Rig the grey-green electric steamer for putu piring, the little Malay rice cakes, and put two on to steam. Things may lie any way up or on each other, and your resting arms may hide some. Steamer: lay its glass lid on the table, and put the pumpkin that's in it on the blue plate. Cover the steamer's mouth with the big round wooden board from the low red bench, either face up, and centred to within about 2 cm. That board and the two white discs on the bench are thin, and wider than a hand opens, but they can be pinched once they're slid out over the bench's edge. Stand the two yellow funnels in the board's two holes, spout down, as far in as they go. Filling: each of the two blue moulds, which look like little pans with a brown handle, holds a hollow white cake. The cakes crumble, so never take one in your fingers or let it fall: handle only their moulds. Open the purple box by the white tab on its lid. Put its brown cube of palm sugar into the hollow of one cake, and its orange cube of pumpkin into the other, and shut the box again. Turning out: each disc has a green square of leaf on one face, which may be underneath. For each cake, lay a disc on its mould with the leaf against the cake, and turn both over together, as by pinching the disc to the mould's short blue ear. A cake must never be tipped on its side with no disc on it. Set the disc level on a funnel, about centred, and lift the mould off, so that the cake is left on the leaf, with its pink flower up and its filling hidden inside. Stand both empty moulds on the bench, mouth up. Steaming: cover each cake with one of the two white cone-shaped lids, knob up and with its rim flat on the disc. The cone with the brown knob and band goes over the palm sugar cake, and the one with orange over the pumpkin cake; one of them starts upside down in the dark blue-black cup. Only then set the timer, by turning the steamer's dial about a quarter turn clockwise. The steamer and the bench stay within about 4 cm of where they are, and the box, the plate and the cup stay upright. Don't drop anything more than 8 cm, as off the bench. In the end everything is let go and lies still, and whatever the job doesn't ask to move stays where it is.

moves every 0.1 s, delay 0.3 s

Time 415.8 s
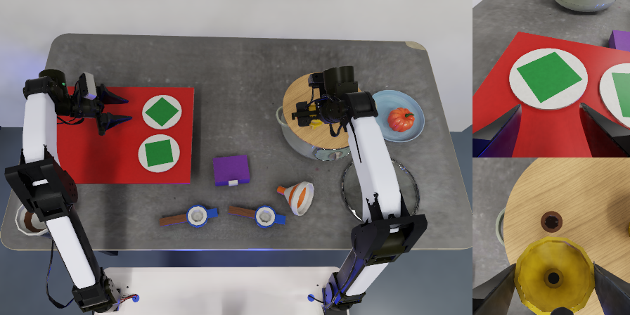C567 R560696366494590544599500514065 L432709375582552525530498405050

R496506529501500501490
R496507526
R497507518
R498509510
R498507507
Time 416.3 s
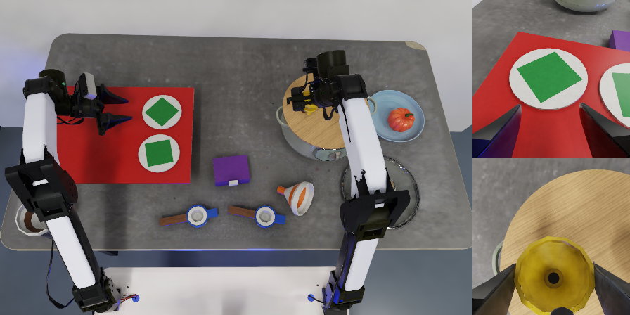C567 R557698380494589545599500514065 L432709375582552525530498405050

R498505508
R499504504506500501490
R499503500511500502490
R499499499517500503490
R499499499519500503490
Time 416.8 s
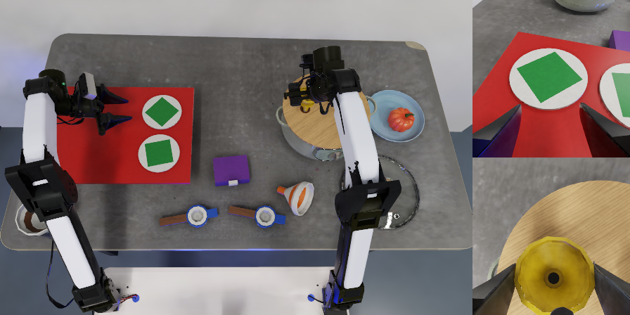C567 R557703383494589545599499514065 L432709375582552525530498405050

R500499500514500502490
R499499503510500502490
R499501503508500502490
R500503502508500502490
R500503501509500502490
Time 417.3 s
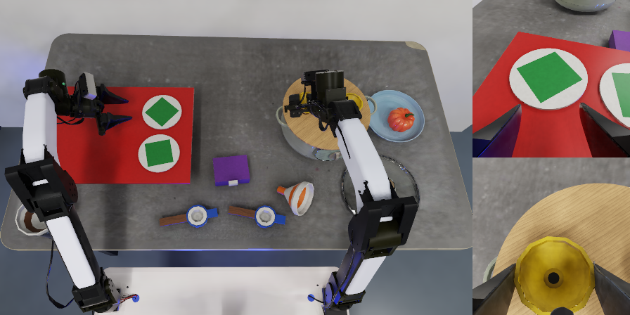C567 R557705380492578562599499514065 L432709375582552525530498405050

R500500502508500502490
R500499502505500501490
R500498502
R500498502
R499498502
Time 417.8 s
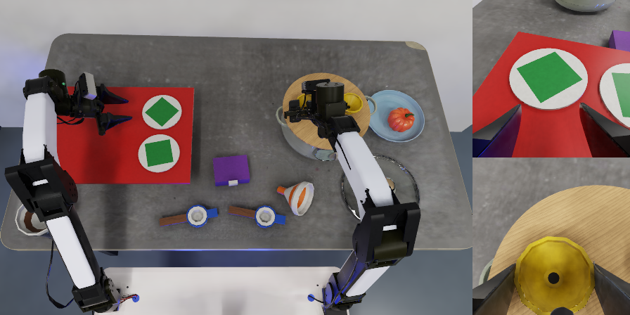C567 R557707380491572569599499514065 L432709375582552525530498405050

R499498502
R500498502
hold
hold
hold
hold
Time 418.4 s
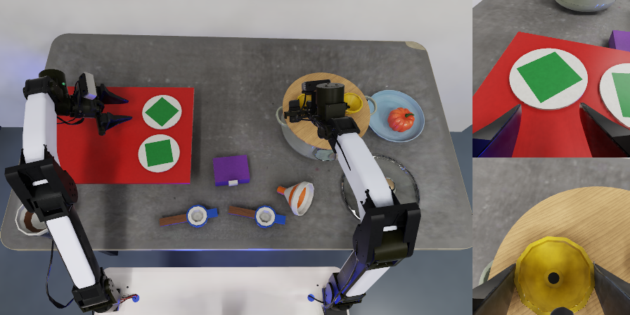C567 R557707380491571570599499514065 L432709375582552525530498405050

hold
R500500500500500500516 L505508501
R500500500500500500516 L510515503
R500492495499500500512 L514521506
R501485490 L515522508
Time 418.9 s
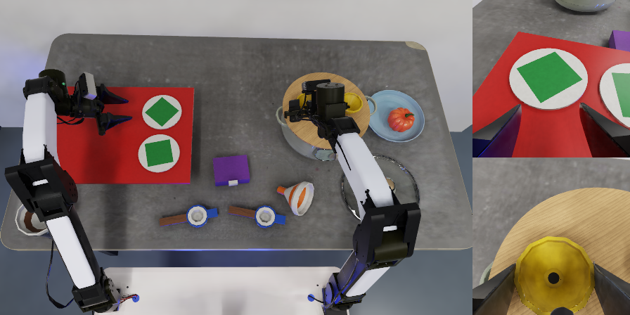C567 R557706380490571570599500514068 L432710375582552525530498405050

R501477487 L510520506
R501475486 L504517505
R501487489 L504509505
R500498494 L509505506
R500504496 L518505504
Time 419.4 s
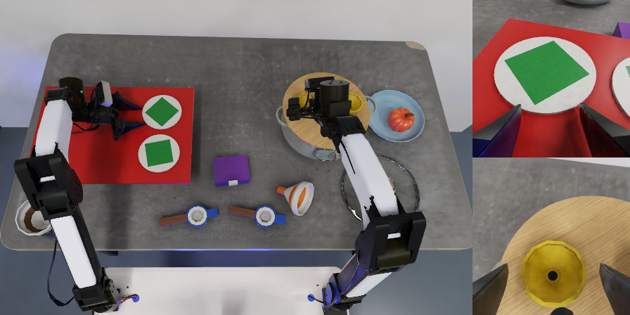C567 R558698378490570571599500514080 L439721376583551524529497404050

R500503497 L525504503
R500502498 L526504502499499503500
R500502498 L522504502499498502500
R500501498 L516504502499498502500
L510504502499498503500
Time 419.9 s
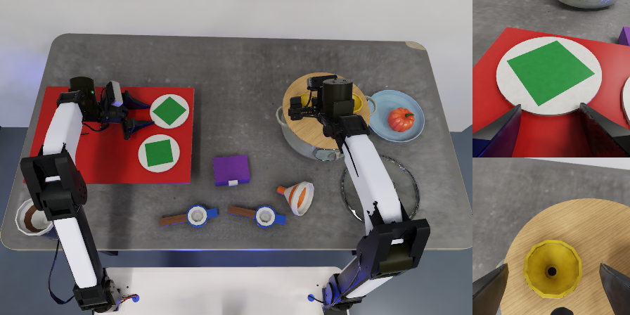C567 R558697376490571570599500514080 L448721378583550524528499404050

L509504501499499503500
L508504501499499503500
L508504500499499503500
L507504500499499502500
L507504500499498502500
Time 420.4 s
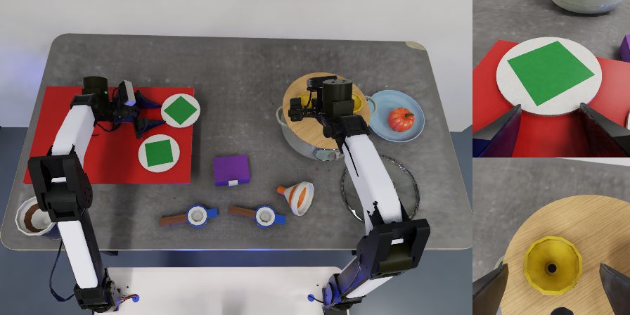C567 R558697376490571570599500514080 L454721379583550525529499404050

L507504500499498502500
L506504501499499503500
L503504501499499503500
L500504500499499502500
L499504500
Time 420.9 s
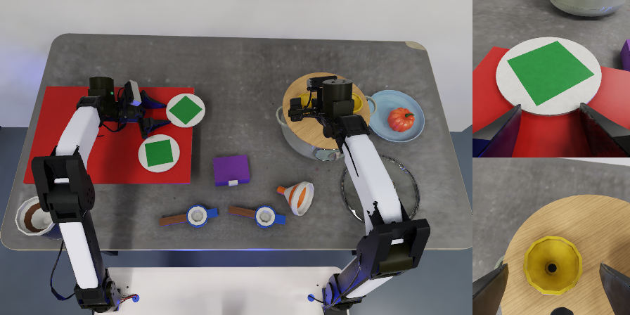C567 R558697376490571570599500514080 L457721379583550525529499404050

L499504500
L499504500
L499504500
L499504500
L499503500
L499503500
L499503500
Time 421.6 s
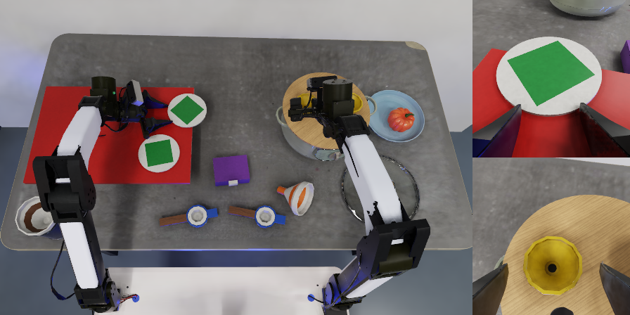C567 R558697376490571570599500514080 L458721379583550525529499404050

L499503500
L499503500
L499502500
R493500493502500500466 L493494498
R487500486504500501466 L487486496
R481499480506501501480 L489475491496497506500
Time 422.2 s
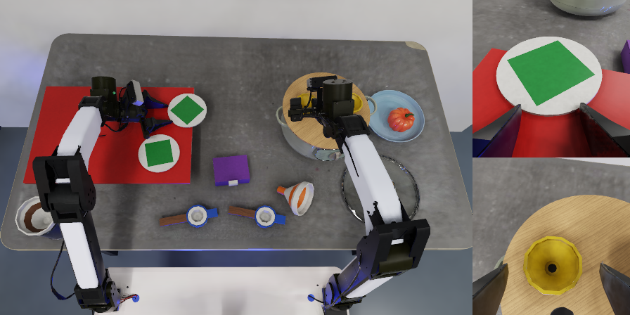C567 R558697376490571570599500514080 L458721379583550525529500404050

R479499478507502501500 L495465487495495510500
R479499476507503501500 L505467485496495513500
R479499476507503501500 L510475484495494513500
R479500476507502501500 L510485484494493514500
R479501476508502501500 L509485484493493514500
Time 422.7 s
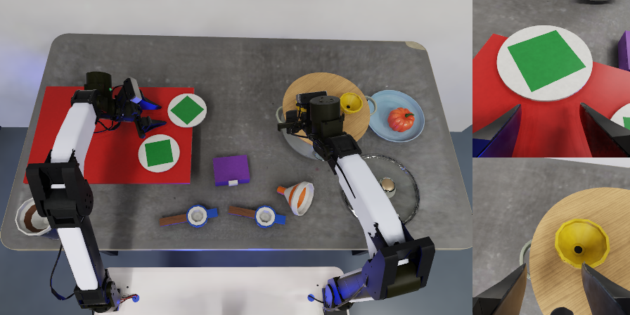C567 R548698365488566574599500515047 L454714374571566525536497407050

R479503476508503501500 L509484485494493514500
R479505476508503501500 L510483484494492514500
R480507477508503502500 L510483484494492514500
R481509477508503502500 L510484484493492514500
R482511478509503502500 L509485484493492514500
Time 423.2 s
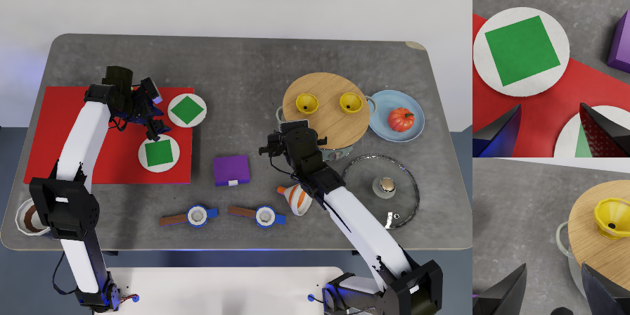C567 R536699351488557581599499516047 L458712366545587521548497412050

R482514478509504502500 L509488483492492514500
R483515480509504502500 L509491483492492513500
R484515481508503502500 L509491484493492512500
R485518481508503502500 L506493490496495505500
R485520481508503502500 L504495496498498499500
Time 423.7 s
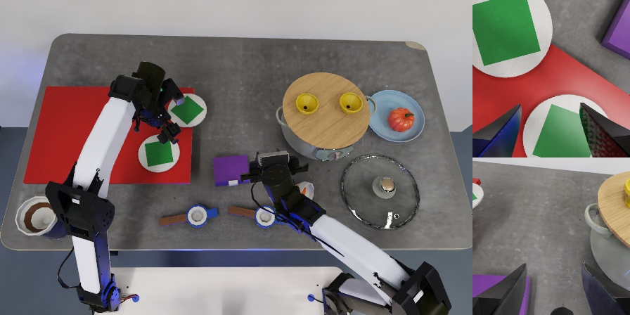C567 R526707339487547587599499515047 L462707358514598514559503419050

R485521482508503502500 L503495501500499496500
R486520482508503503500 L505496502500500495500
R486520482509503503500 L506496502501500495500
R487519482508504503500 L506496502501500495500
R493510489506503503500 L505496501501500496500
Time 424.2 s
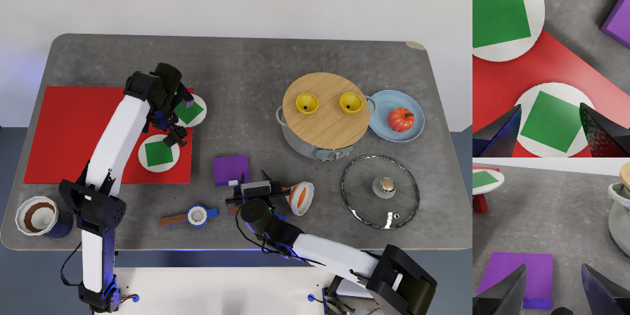C567 R517718329487538591599498515047 L462706356505599510562505422050

R496508491505503503500 L503496501501500497500
R494510491505503502500 L502496501
R494513489504502501500 L501497501
R498509492504502501500
R499506494503502501500
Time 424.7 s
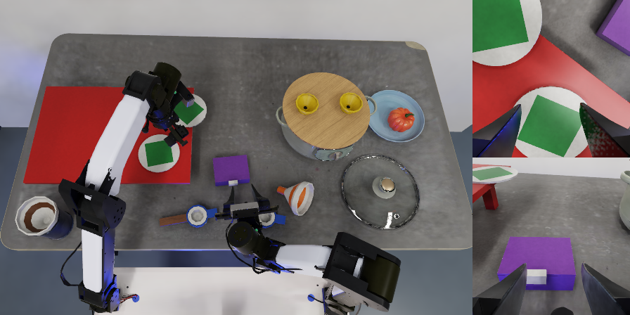C567 R510726322487530594599499514047 L463706356509599510562502422050

R499505495503502501500
R500505495502502500500
R500505496502502500500
R500505496502502501500
R501505496502502501500
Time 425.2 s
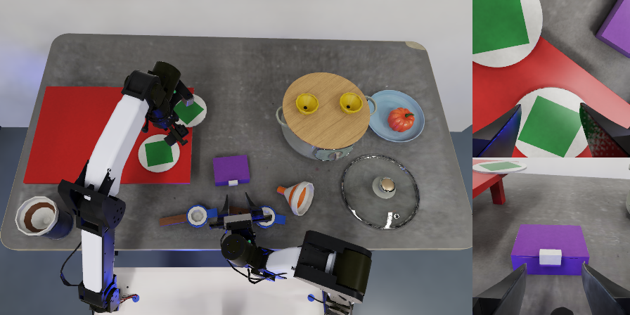C567 R508730319487526596599499514047 L463706356509599510562502422050

R501504496502502501500
R502502498
R503501499
R504500500
R504500500
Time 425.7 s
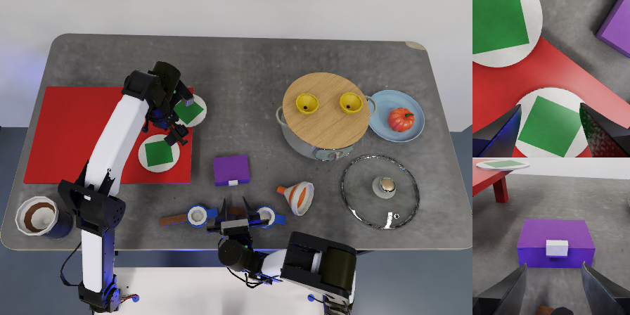C567 R506732317487524596599500513047 L463706356509599510562502422050

R504500500
R504501500
R503501500
R502501500
hold
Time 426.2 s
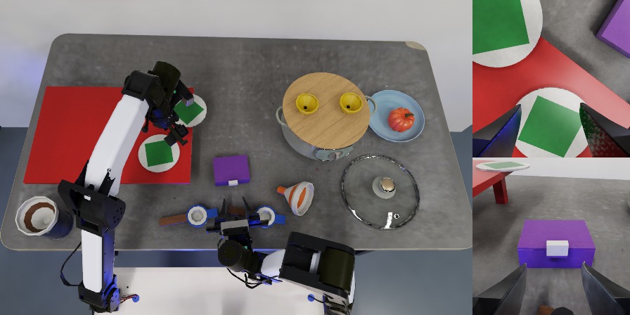C567 R506732317488524596599500512047 L463706356509599510562502422050

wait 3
L502509501498500500500
L504519503497500501500
L506530505496500502500
L508538506494500502500
L506535505496501502500
L504531503497500502500
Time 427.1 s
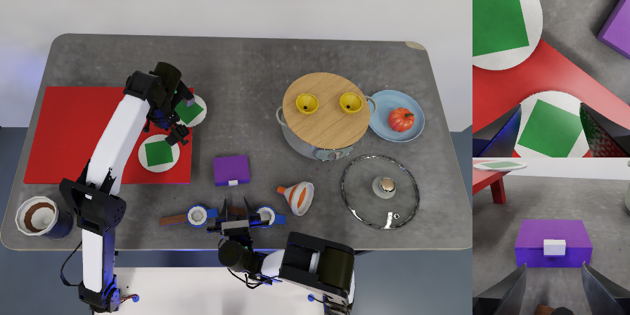C567 R507732317488524596599500512047 L464710357509599508562501422050

L499520499
L495514496
L487506489
L480504482
L475505476
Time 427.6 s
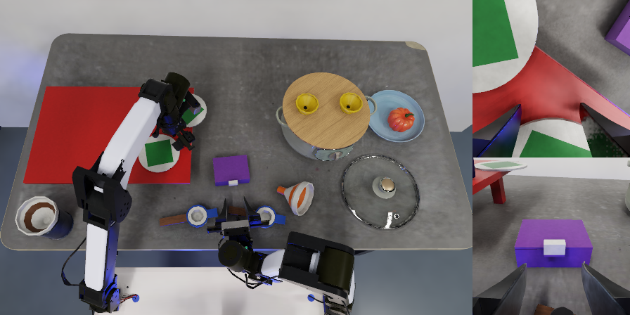C567 R507732317488524596599500512047 L466722358508600505562499422050

L476505475
L484504483
L486504485
L486504484
L484504483
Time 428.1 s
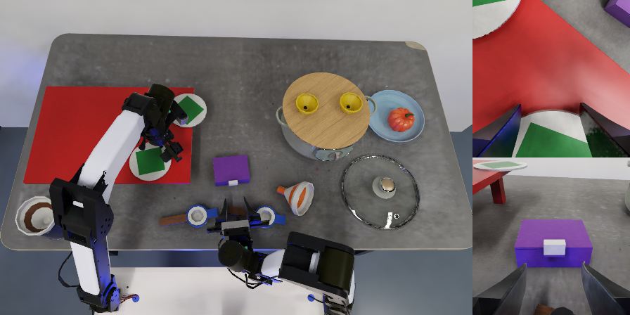C567 R507732317489524596599500512047 L457722349508600505563499422050

L488504487
L490504490
L491504490
L491504489
L491504489498501502500
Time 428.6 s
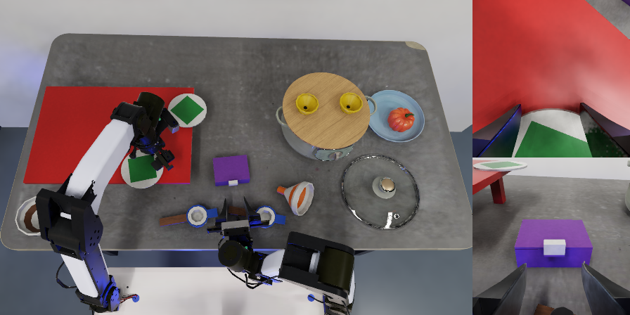C567 R507732317489524596599500512047 L453722344509599506563499422050

L491504490497501502500
L491504490497501502500
L491504490498500502500
L493504492498500502500
L495503494497500502500
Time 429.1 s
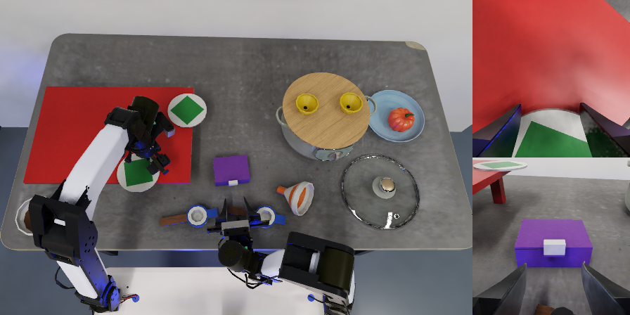C567 R507732317489524596599500512047 L450722342509599506562499422050

L496503495497500502500
L496504495498500502500
L497504497
L497504497
L498503497
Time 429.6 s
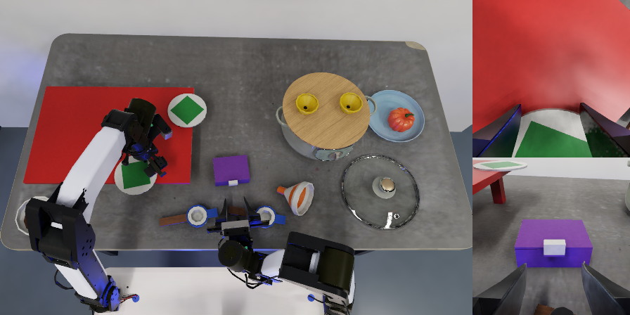C567 R507732317489524596599500512047 L449722340509599506562499422050

L498503497
L498503497
L498503497
L498502498
R500502508 L503495501
R499504517 L508487504
R496505524 L504473503502496498538
R494506527500497499500 L498463502507491496538
R495504517500497499500 L497472501506492496523
R495502513 L494479499509490495505
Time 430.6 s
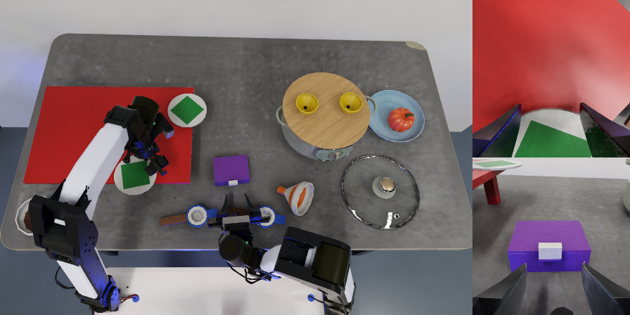C567 R507734323490524597600501510047 L450719341506600504563499422064

R495502515 L488484497511486494500
R497502511500498500469 L485479498515483492500
R497501504500498500469 L485478500516483492500
R496500500500498500482 L486479500515483492500
R498500500500499499491 L485478500515483492500
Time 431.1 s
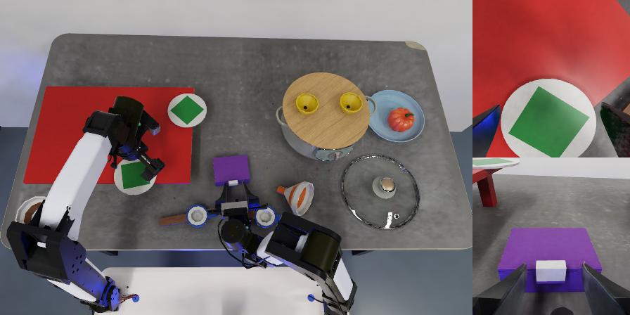C567 R507736331489524597599500511034 L443709337508598517577505436087

R498500500500499499491 L485478500516483492500
R498500500500499499491 L485477500516483492500
L484477500516483492500
L483477500516483493500
L483476499517483493500
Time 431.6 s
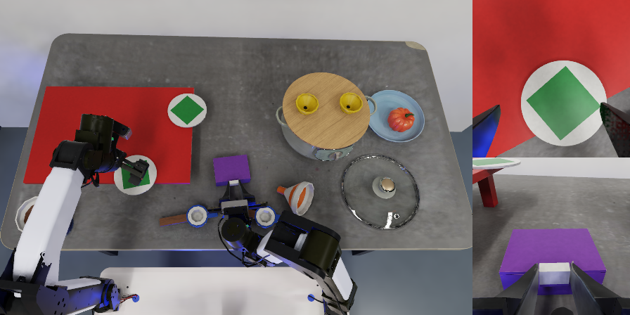C567 R506736331489524596599501512026 L434702333509592539592508461087

L483476499516483493500
L490481502512489495500
L491483503511491496500
L491483502511491496500
L490481502511491496500
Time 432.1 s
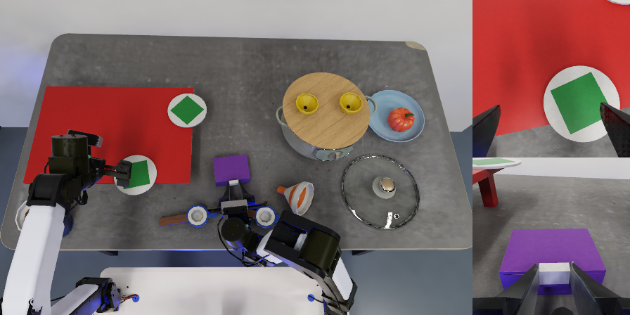C567 R506736331489524596599500512026 L426696330503583556599505486087

L493483503510493497500
L494485503509494497500
L495485502508494497500
L495485502508494498500
L495485502509495498500
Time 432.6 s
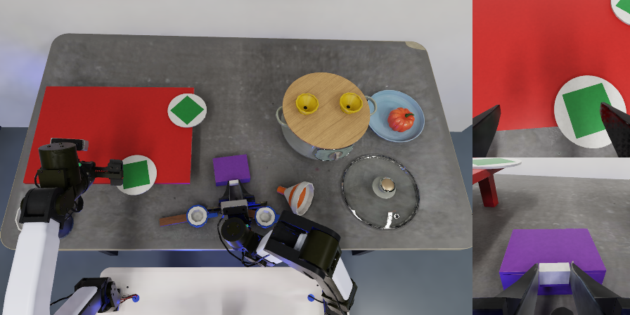C567 R506736331489524596599500512026 L421693329499577563600502498087

L494485503509495498500
L496486504508496498500
L499488504506498499500
L500489504505499499500
L500490504505500499500
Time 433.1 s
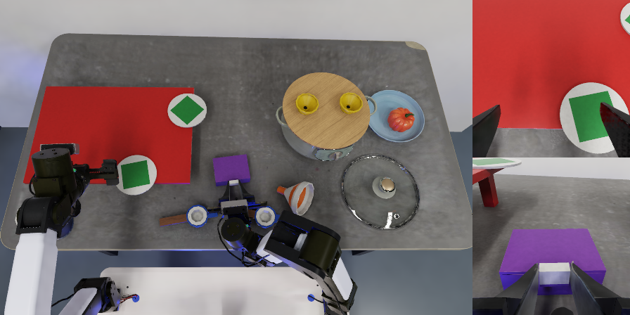C567 R506736331488524596599500512026 L419691328496574568600500507087

L501490504505500500500
L502490504505500500500
L501492503503500499500
L500495502
L500497501
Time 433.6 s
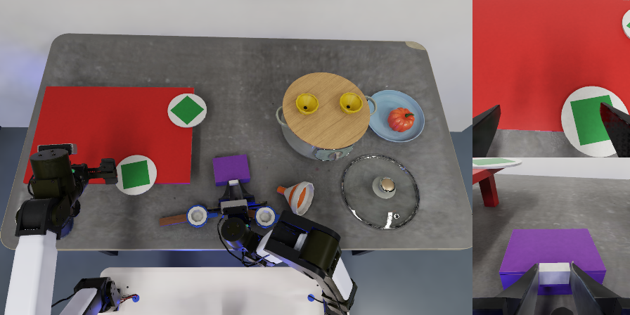C567 R506736331488524596599500512026 L419689328495572569600500507087

hold
hold
hold
hold
R500497501495500500490
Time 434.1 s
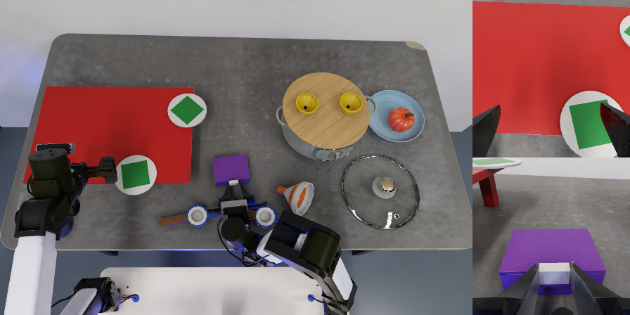C567 R506736331488524596599500512026 L419688328495571570600499508087

R500493502490500499490
R500491503485500498490
R501489503482501498490
R503489504481502498490
R504489505480503498490
R504489506480503498490
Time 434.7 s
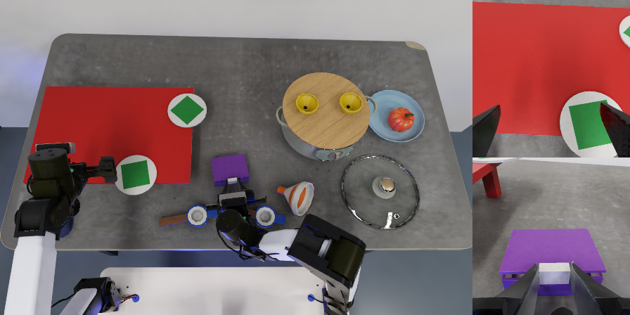C567 R505732332487541590599499515026 L419688328495571570600499508087

R505489507480503498490
R505490507480503498490
R505491508480503498490
R505492509481503498490
R505492509480503498490
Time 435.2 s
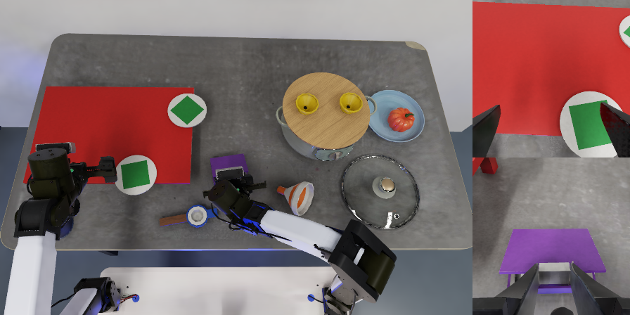C567 R504726335489568572599500516026 L419688328495571570600499508087

R504493510480503497490
R504494510480503497490
R505495511481503497490
R505496511481503497490
R506498506488503497490
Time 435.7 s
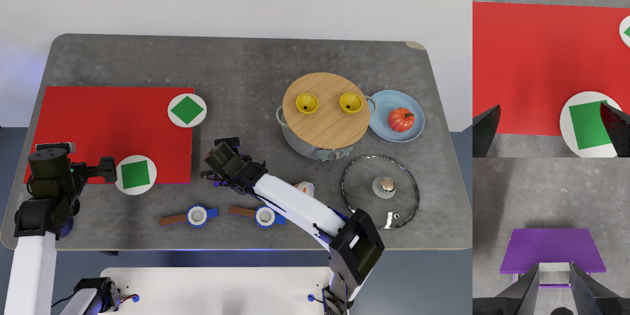C567 R503721340492588546599501516026 L419688328495571570600499508087

R506499506490502497490
R505499507489502496490
R506500507488502496490
R506501505492502497490
R506501505492502497490
